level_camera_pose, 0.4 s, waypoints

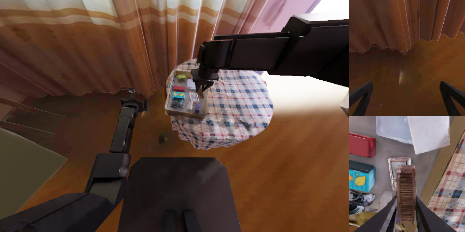R 122 342 341, 0 100 0, 100 0 9, 25. L -237 500 398, -8 51 86, 99 14 1, 99. Base. Camera 418, 0 87 50, 100 0 0
R531586335500600500600500509025 L441625349492551586599514501099 B500500500

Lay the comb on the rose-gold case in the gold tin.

R530591337500600500600500509014
